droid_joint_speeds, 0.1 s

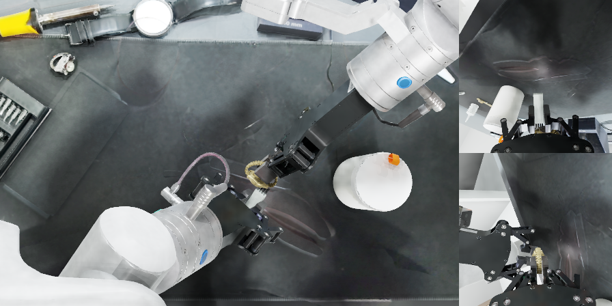R joints 96 38 -125 -83 89 49 60, 317 -73 114, -51 60 -62, 55 -33 -77, 7. L joints -88 32 109 -123 49 -22 -41, 278 -53 93, 14 -47 -87, 68 69 -26, 12. Camera 297 18 726, 6 -8 -100, -3 -100 8

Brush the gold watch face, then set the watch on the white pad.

[0.00, 0.00, 0.00, 0.00, 0.00, 0.00, 0.00, 1.00, -0.01, 0.04, 0.00, 0.00, 0.00, -0.02, 0.02, 1.00]
